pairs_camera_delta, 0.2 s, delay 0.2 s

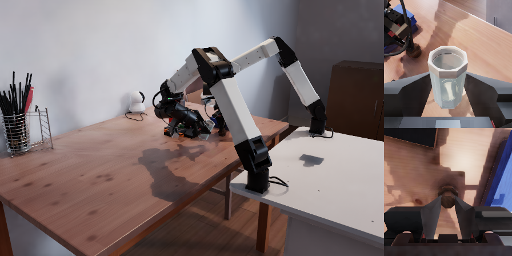R 131 -2 1423, 0 94 33, 47 -29 84, 21. L 59 4 1290, 71 43 55, 25 58 -77, 37. Camera 502, 1 -94 -33

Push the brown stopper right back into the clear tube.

R: position x=+0 y=-49 z=-33 rotation rx=+1.4 ry=-1.0 rz=+1.3 grip=-21 | L: position x=+0 y=+0 z=+0 rotation rx=+0.1 ry=+0.0 rz=+0.0 grip=-37
